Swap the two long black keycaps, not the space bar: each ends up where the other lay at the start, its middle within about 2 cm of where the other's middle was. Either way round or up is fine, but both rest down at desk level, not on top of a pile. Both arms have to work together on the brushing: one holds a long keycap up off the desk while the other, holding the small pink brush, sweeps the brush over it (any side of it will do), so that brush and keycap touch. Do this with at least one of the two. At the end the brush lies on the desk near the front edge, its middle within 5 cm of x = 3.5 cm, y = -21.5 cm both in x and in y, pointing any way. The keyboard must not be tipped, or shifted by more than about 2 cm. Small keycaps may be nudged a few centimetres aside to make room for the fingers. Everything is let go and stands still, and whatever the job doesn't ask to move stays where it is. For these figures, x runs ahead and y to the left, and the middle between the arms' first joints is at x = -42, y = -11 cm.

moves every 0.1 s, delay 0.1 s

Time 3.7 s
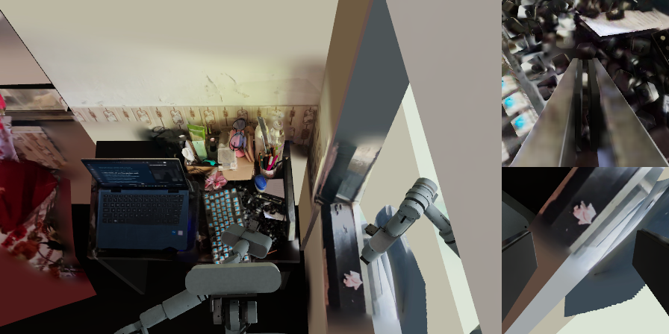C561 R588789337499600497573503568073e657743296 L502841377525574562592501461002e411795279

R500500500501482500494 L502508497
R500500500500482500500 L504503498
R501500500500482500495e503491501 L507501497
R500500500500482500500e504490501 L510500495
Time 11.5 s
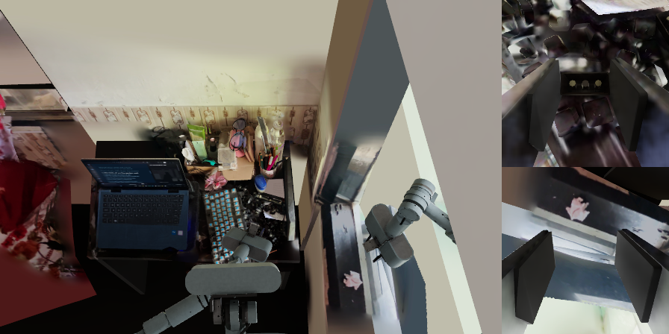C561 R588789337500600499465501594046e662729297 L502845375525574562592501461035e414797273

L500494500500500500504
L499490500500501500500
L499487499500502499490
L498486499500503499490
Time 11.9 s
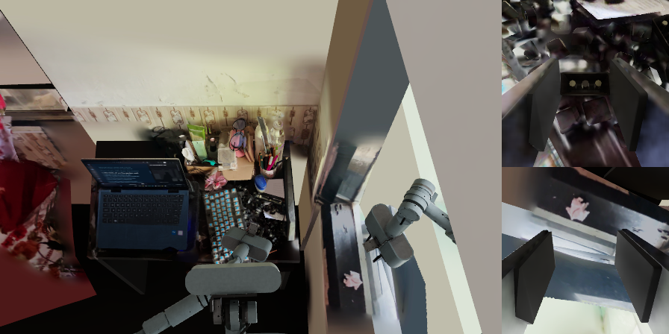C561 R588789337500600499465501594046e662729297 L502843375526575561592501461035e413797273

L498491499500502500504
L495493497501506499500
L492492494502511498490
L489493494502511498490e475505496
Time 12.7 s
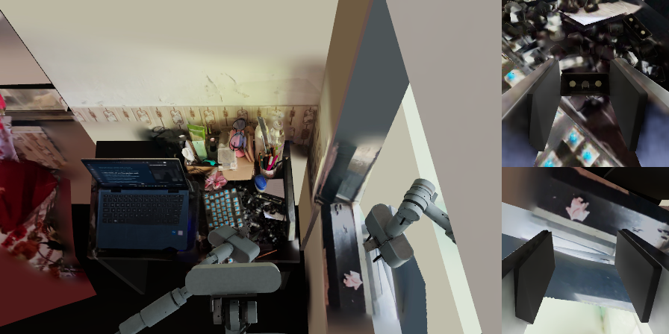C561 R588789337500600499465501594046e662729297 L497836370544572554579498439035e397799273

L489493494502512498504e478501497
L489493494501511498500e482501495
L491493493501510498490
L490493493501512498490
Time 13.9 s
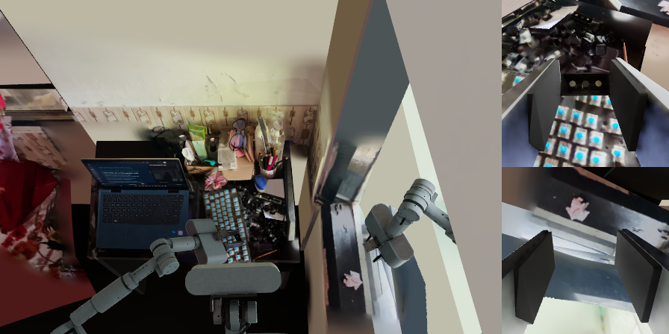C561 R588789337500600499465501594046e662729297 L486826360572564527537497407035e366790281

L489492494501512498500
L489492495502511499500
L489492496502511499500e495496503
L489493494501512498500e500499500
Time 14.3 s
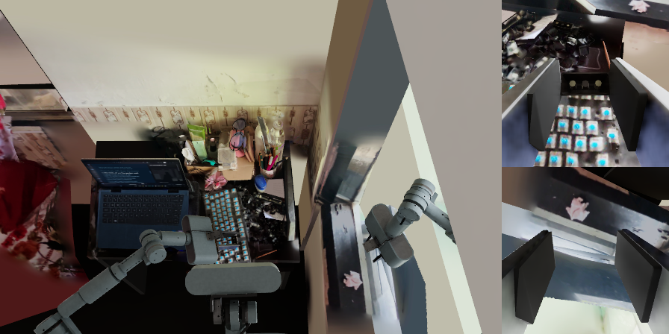C561 R588789337500600499465501594046e662729297 L482823357577562515520499402035e360785285

L491492495501510497500
L492493495501509498500
L492494496501509499500
L495496499500505499500e506503499
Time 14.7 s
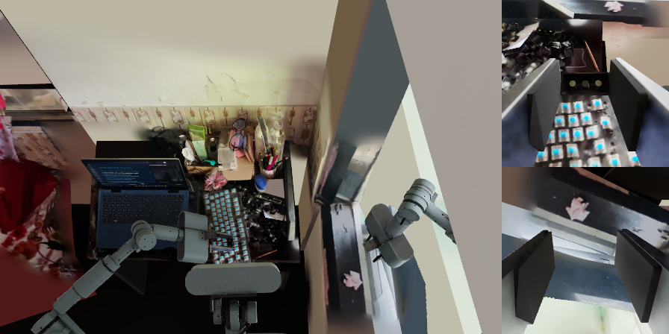C561 R588789337500600499465501594046e662729297 L479820354580559503504500400035e359784286

L498499501e508507495
hold
hold
hold
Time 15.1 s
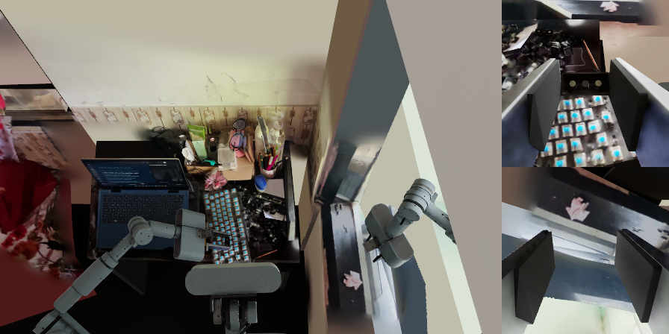C561 R588789337500600499465501594046e662730297 L477819355581559502502500400035e360785286

hold
R495503503e497502504
R483512511500501501500e488509513
R465524521499502503500e475518525 L500500500500500500490
R449535528498502504500e461525534 L500500500500500500504
R435545529497501503500e448530540
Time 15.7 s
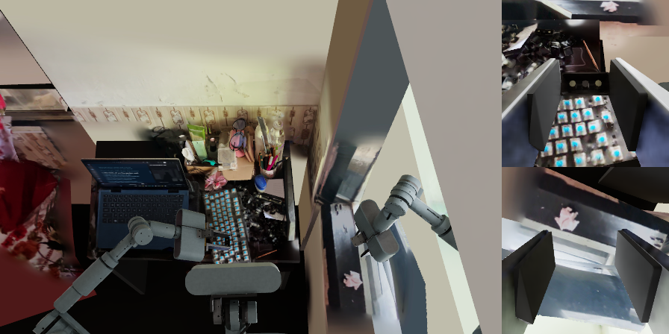C561 R578796344497600499468500595046e654734304 L477819355581559502502500400035e360785286

R425552526497501502500e437531541 L500500500500500500490
R418555520e429531537
R417555513499499499500e424528531 L500500500500500500504
R419551506500498497500e423524525
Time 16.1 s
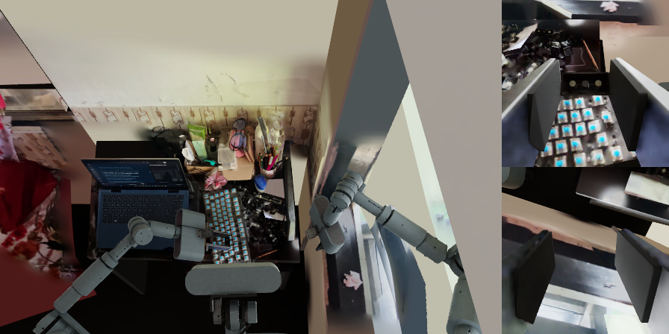C561 R547818354495600496470502595046e629747318 L477819355581559502502500400035e360785286

R426545501501497497500e427519518 L500500500500500500490
R437536497502497497500e438514510 L500499500500500500504
R453526496502497498500e453509505
R471514496e472505502 L500500500500500500490
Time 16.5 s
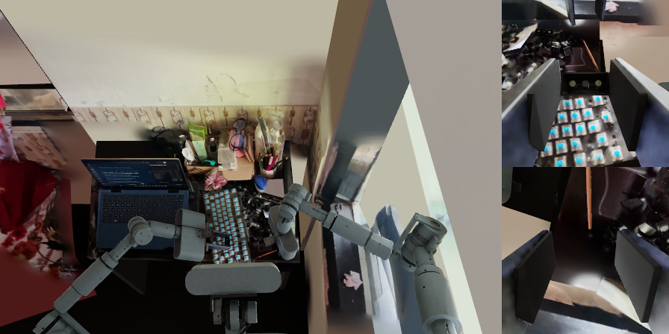C561 R518836355499600498467501594046e602754324 L477819355581559502502500400035e360785286

R489505498e489501501
R498501500 L500500500500500500504
hold
hold
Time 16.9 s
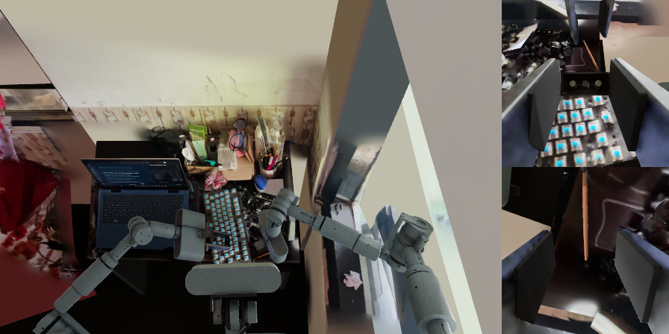C561 R514838354500600499465501594046e596755324 L477819355581559502502500400035e360785286

hold
R499502499501500499493
R499504500501500499493
R499504500
R500503500500500500487
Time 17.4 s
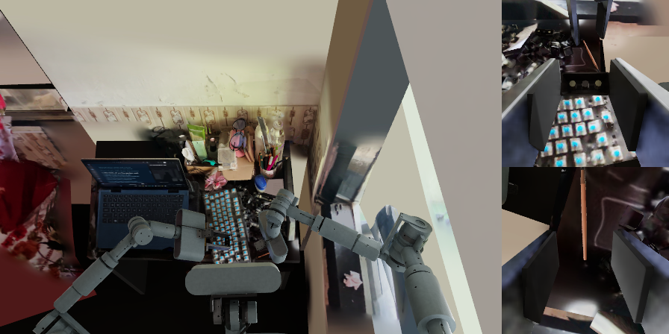C561 R514839354501600500466501594040e595755324 L477819355581559502502500400035e360785286

R500503500500499500487
R500503500500499500495
R499503500
R499503500
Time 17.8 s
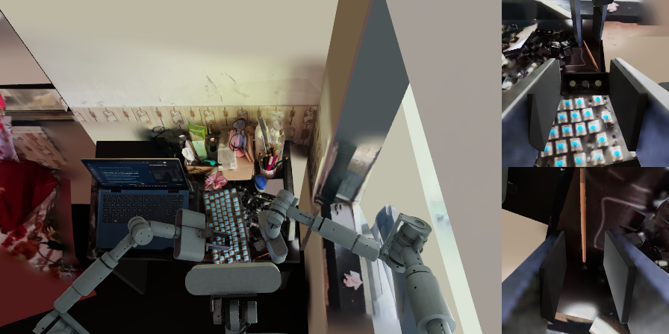C561 R514841354501600500465501594028e595756324 L477819355581559502502500400035e360785286

R500503500
R500503500
R500502500
R499502500
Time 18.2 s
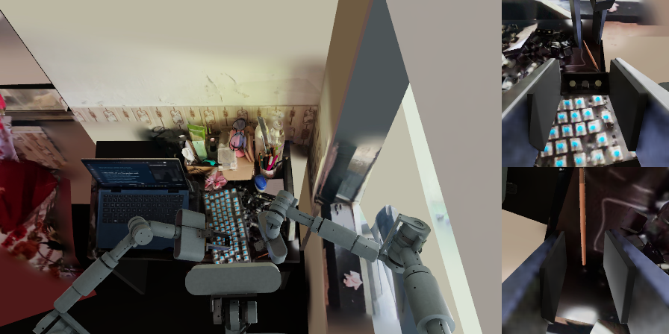C561 R513842354501600500465501594028e595756324 L477819355581559502502500400035e360785286

R499502499500500500493
R500502500500500500493
R500503500
R500503500
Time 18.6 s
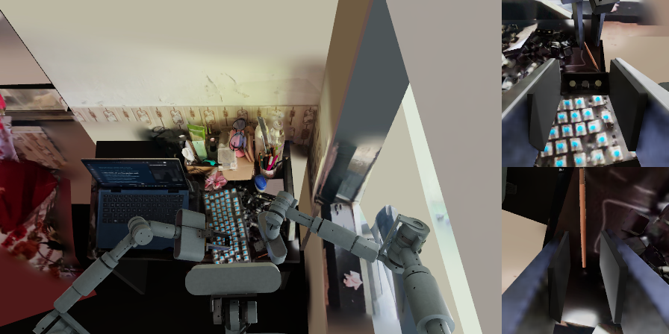C561 R513843354501600500465501594022e594756324 L477819355581559502502500400035e360785286

R500502500
hold
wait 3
R499502499
R499503499
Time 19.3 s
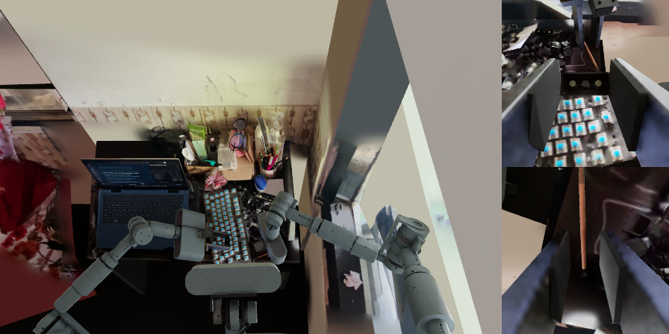C561 R513843354501600500465501594022e594757324 L477819355581559502502500400035e360785286

R499506499500499500495
R499508499500499500495
R499505498
R500504499
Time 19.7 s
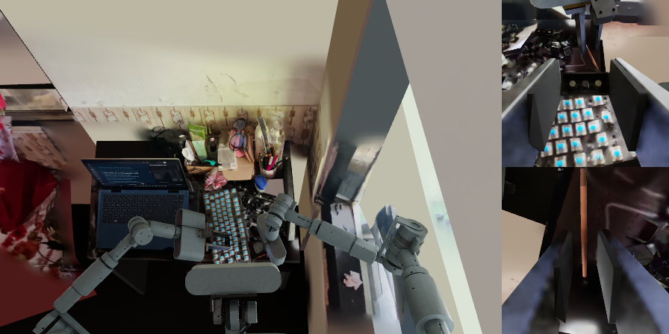C561 R513846354501600500464500593018e594758323 L477819355581559502502500400035e360785286

R500506500
R500505500
R500502500500500500495
R500501500500500500495
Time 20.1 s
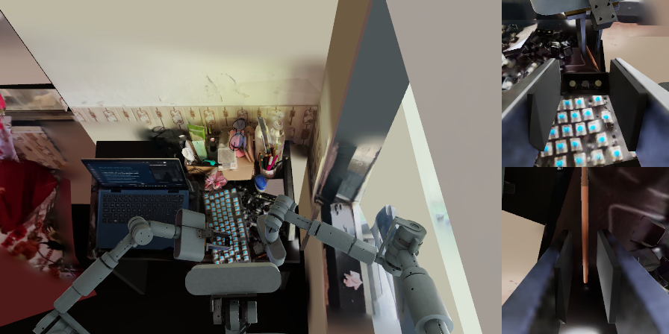C561 R513848354501600500464500593016e593758323 L477819355581559502502500400035e360785286

R500501500500500500493
R500500500500500500494
hold
hold
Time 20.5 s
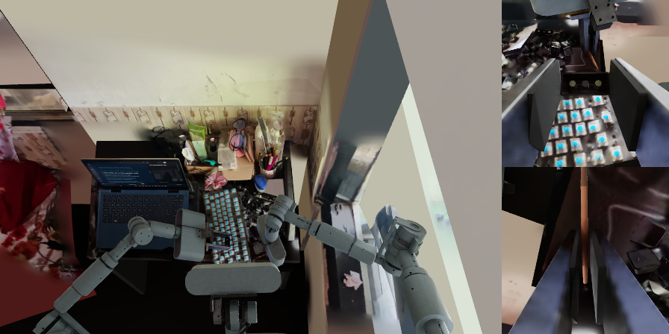C561 R513848354501600500464500593007e593759323 L477819355581559502502500400035e360785286

hold
hold
R500500500500500500495
R500500500500500500495
hold
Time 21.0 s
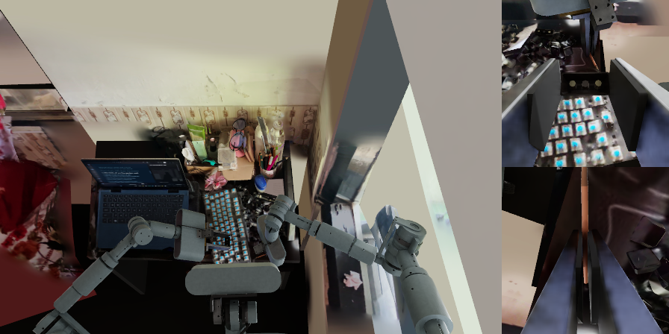C561 R513848354501600500464500593003e593758323 L477819355581559502502500400035e360785286

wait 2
R500500500500500500505
hold
R500495500
R500490500
R500487500
R499486500
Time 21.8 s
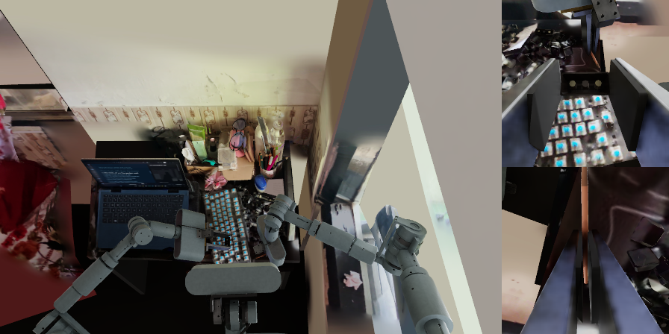C561 R513846353501600499464501593003e593758323 L477819355581559502502500400035e360785286

R500490501
R500495501
hold
hold
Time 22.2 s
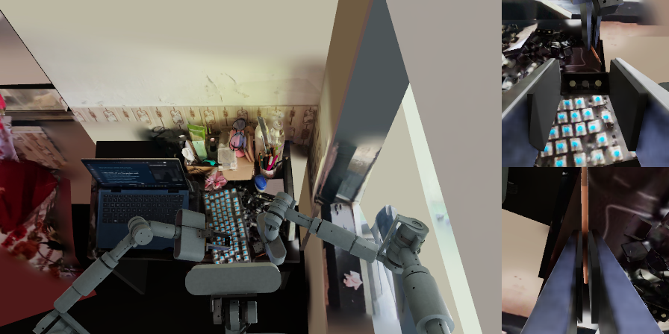C561 R513842353501600499464501593003e593757324 L477819355581559502502500400035e360785286

hold
R494493501500503500500e495501500
R480474504500510500500e481502501
R466454506501517501500e466502501
R461444504501520501500e459502500
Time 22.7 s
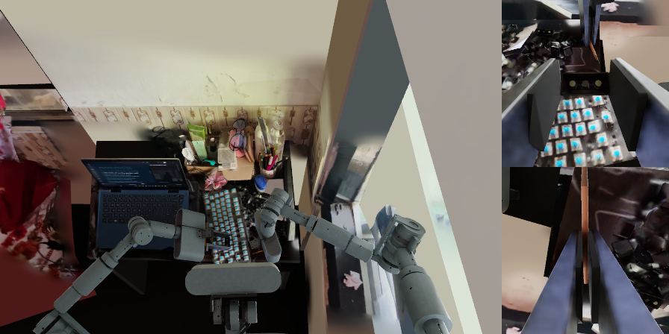C561 R508835354502600500475501597003e589757324 L477819355581559502502500400035e360785286

R467447501499519501500e461501499
R478465499499513501500e474500499
R490486499500505501500e490500499
R498497499
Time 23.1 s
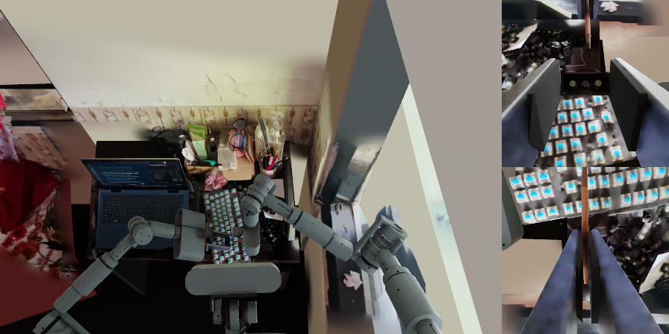C561 R496817355500600499497501600003e576757323 L477819355581559502502500400035e360785286

hold
hold
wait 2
R494501501
R488502501
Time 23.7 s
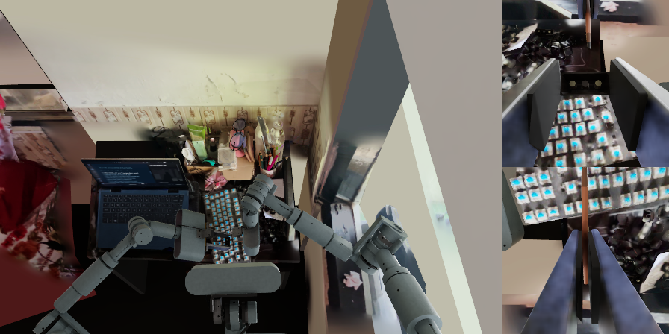C561 R496817355500600499498501600003e575757323 L477819355581559502502500400035e360785286

R488502501
R489504500
R488506499
R492504499
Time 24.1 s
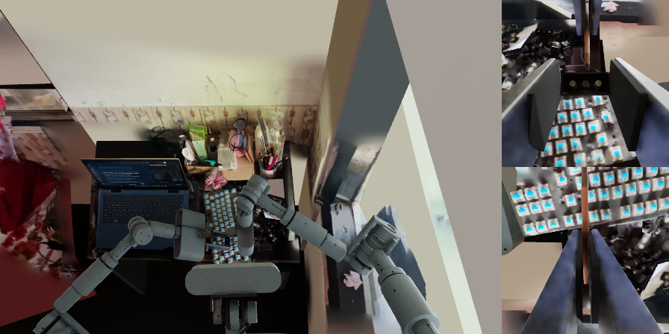C561 R492818355500600499498501600003e571757323 L477819355581559502502500400035e360785286

R497504497
R500507494
R500506498
R500503503
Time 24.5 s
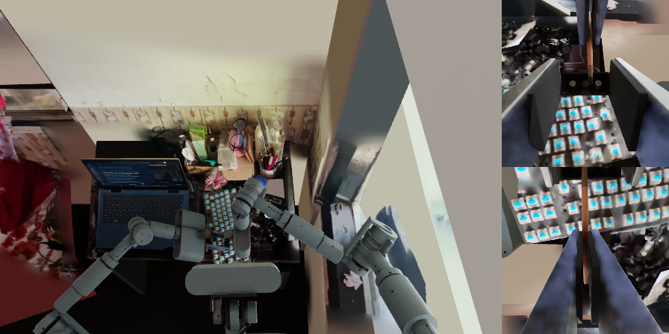C561 R490820354500600499498501600003e569757322 L477820354580560501502499400035e360785286

R500501507
R501501511
R500501507
R500500501
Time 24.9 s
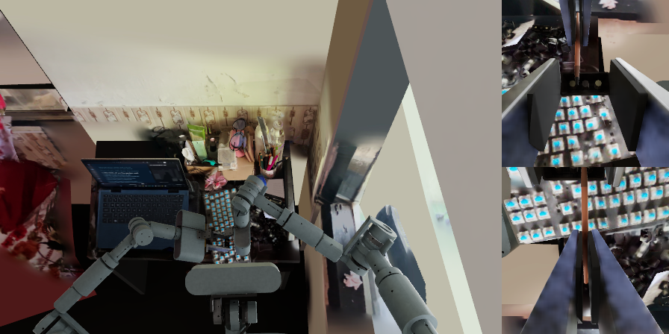C561 R490821356500600499497501600003e569757322 L477820354580560501502499400035e360785286

R500500494
R500501489
R500501491
R500500495
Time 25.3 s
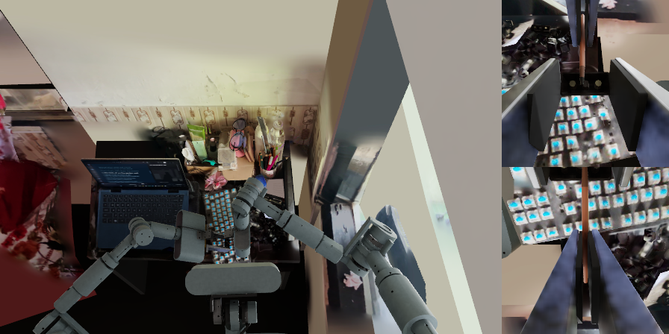C561 R490821354500600500498500600003e569757322 L477820354580560501501499400035e360785286

R500501503
R501501509
R501500510
R500499509
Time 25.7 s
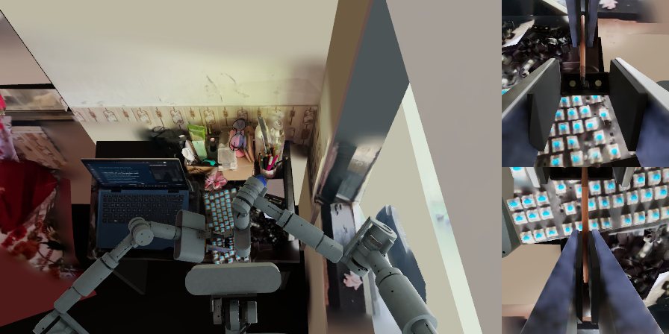C561 R490821355500600499497501600003e569757322 L477820354580560501502499400035e360785286

R502494503
R503489498e506493505
R504487497e507493505
R504489498
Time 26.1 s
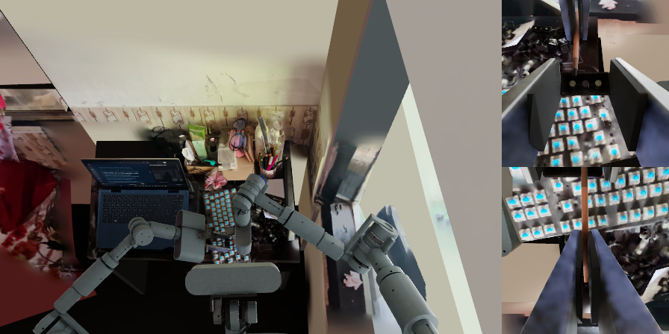C561 R491819356500600499498501600003e570755323 L477820354580560501502499400035e360785286

R506491498
R509491499
R511491499
R511491499
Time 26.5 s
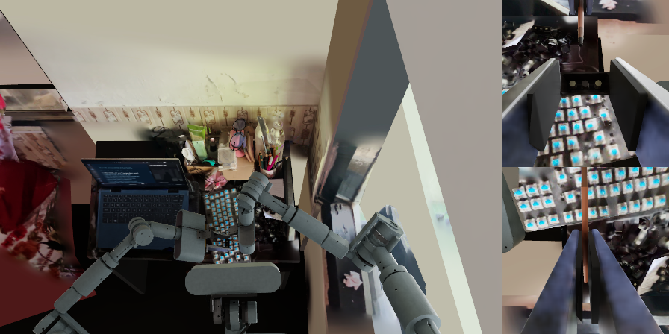C561 R494815355500600499497501600003e573754325 L477820354580560501502499400035e360785286

R511492499
R507495500
R502499501
hold
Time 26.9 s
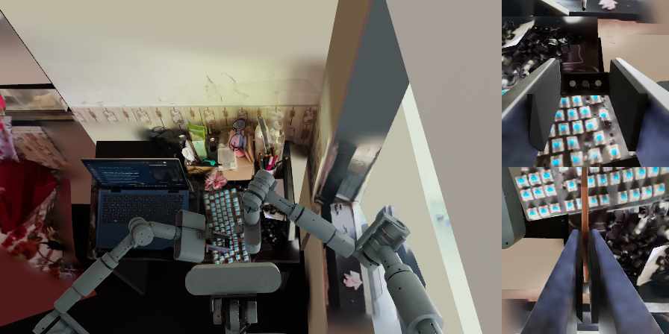C561 R497812355500600499497501600003e577754325 L477820354580560501502499400035e360785286

hold
R505509501e507502500
R519532502e524505498
R536556500e543509495 L500500500500500500490
R549569494e552509492 L500500500500500500504
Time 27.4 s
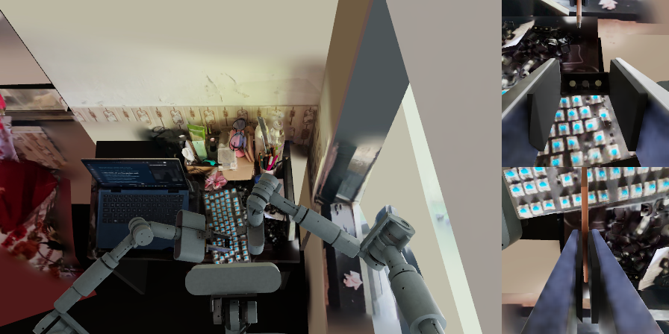C561 R502820356499600500497500600003e583755325 L477820354580560501502499400035e360785286

R549564489e549507491
R536543490e533504493 L500500500500500500490
R516517495e514501497
R504503499 L500500500500500500504
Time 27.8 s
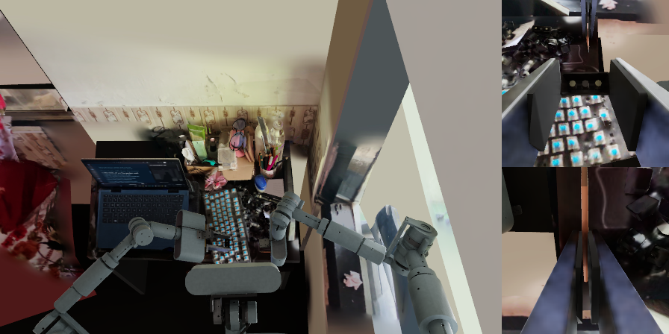C561 R518843353501600499498501600003e599758322 L477820354580560501502499400035e360785286

hold
L500500500500500500490
L500500500500500500504
R500506500500500500490
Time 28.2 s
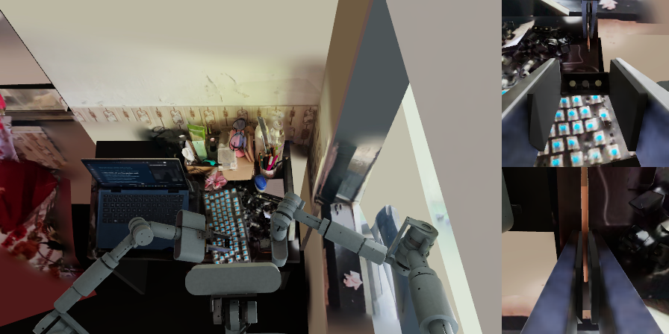C561 R519843353501600499498501600003e600758322 L477820354580560501502499400035e360785286

R500511500 L500500500500500500490
R500509500
R500508500 L500500500500500500504
R500508500
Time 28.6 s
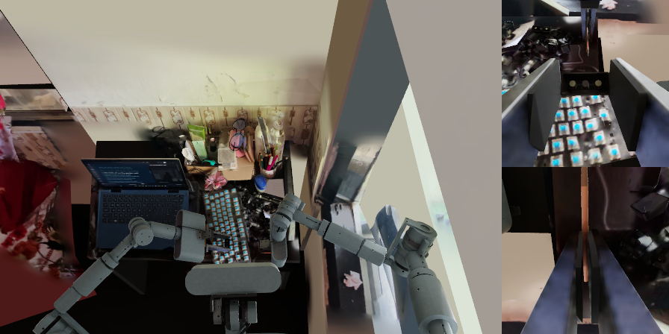C561 R518846353500600500498500600003e599759322 L477820354580560501502499400035e360785286

R500504500500500500514
R500501500500500500509
R500497500500500500508
R500494500500500500505
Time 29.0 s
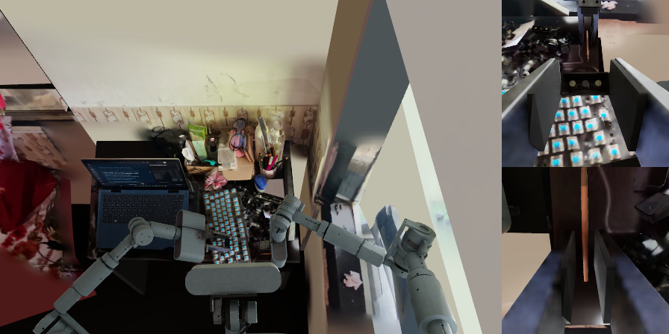C561 R518847353500600499498501600015e599759321 L477820354580560501502499400035e360785286

R500490500
R500487500
R500486501
R500487501500500500522
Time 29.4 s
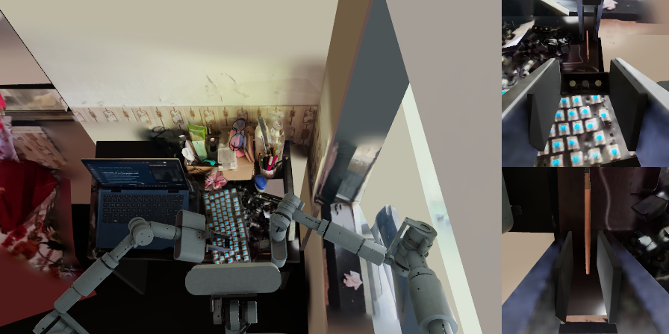C561 R518843353500600499498501600018e599758322 L477820354580560501502499400035e360785286

R500489500500500500522
R500491500500500500524
R500493501500500500517
R500496501
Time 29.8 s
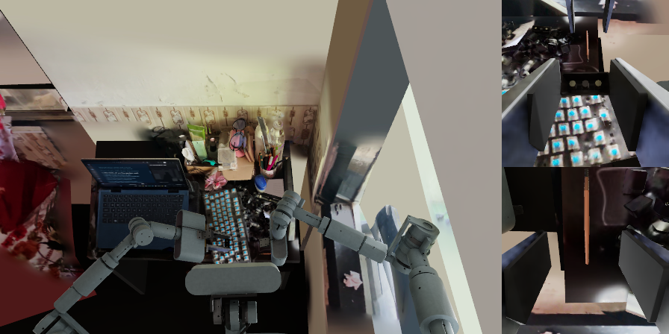C561 R518839353500600499497501600055e600756323 L477820354580560501502499400035e360785286

hold
hold
hold
R500500509500501500500e498500500
R502500531501504500500e491500502
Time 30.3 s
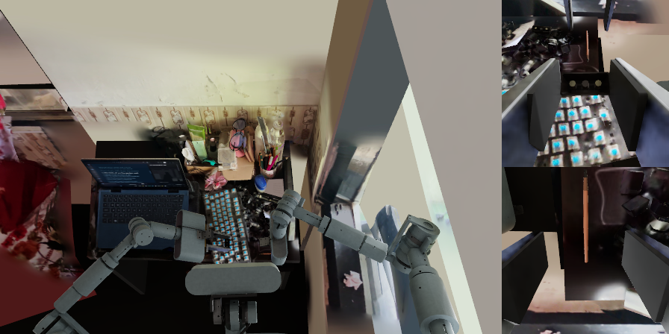C561 R518838353500600499498501600057e599756324 L477820354580560501502499400035e360785286

R505501550501507500500e484500503
R509502554500507500500e481499503
R511503545499506500500e482499503
R508503528499505500500e488499502
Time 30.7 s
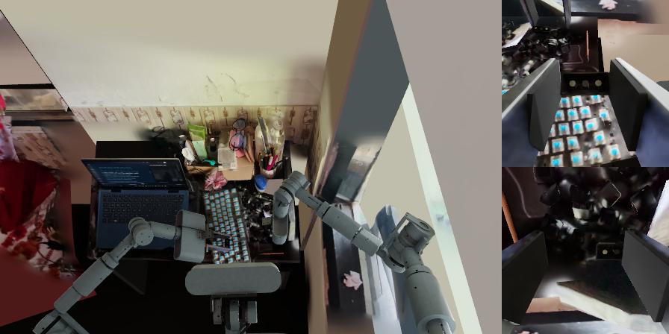C561 R521839373501600500506500600057e594756324 L477820354580560501502499400035e360785286

R502501510e496500501
hold
hold
hold
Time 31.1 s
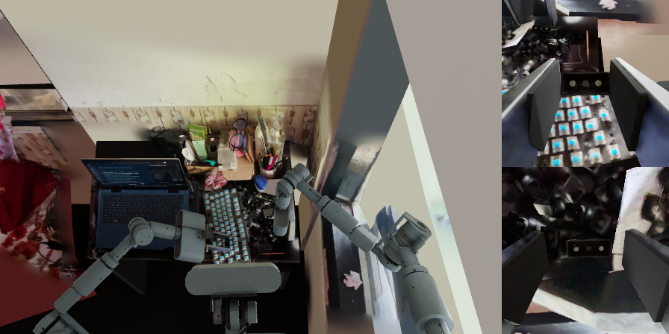C561 R522839378501600499509501600057e591755325 L477820354580560501502499400035e360785286

hold
R501501499500500500487
R501502499500499500487
R502503499500499500477
R502503499500500500480
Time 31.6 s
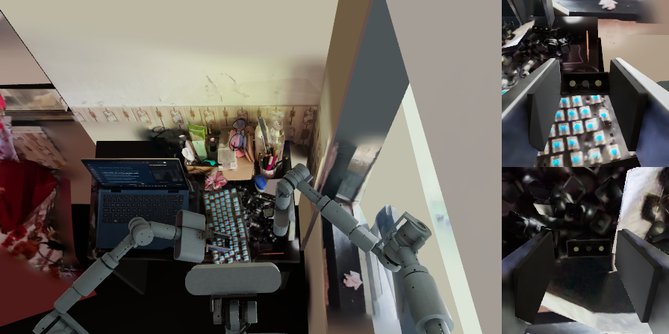C561 R522839378500600499509501600040e591755325 L477820354580560501502499400035e360785286

R502503499500500500475
R502503499500499500480
R501506499500499500485
R501508499500500500491
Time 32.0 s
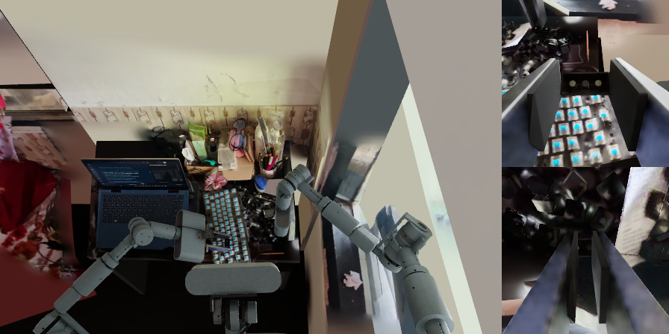C561 R523841377500600499508501600005e591756324 L477820354580560501502499400035e360785286

R501510499
R500511500
R500509500
R500506499
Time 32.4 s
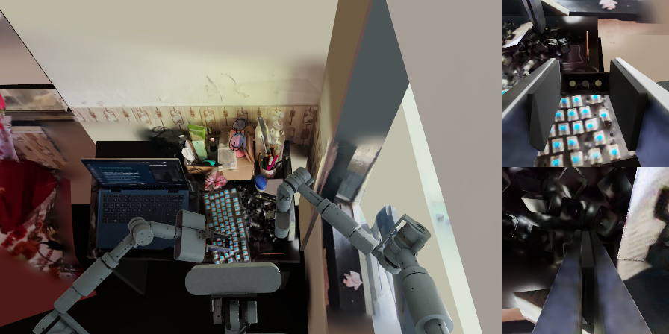C561 R523845377500600499508501600000e591757324 L477820354580560501502499400035e360785286

R503503496500495500500
R505501493500490500500
R505501491500493500500
R503501491500497500500
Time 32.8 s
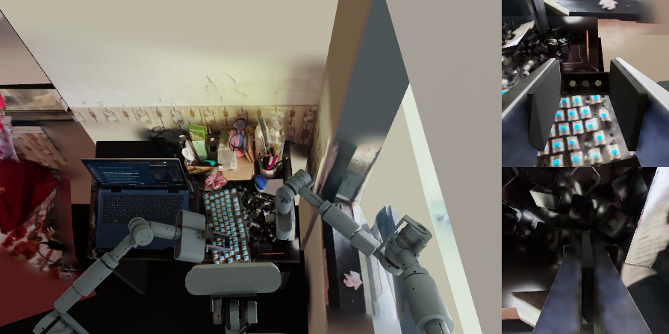C561 R524846376500600500500500600000e593758323 L477820354580560501502499400035e360785286

R502499494
R501497497
R501496500
R500495502
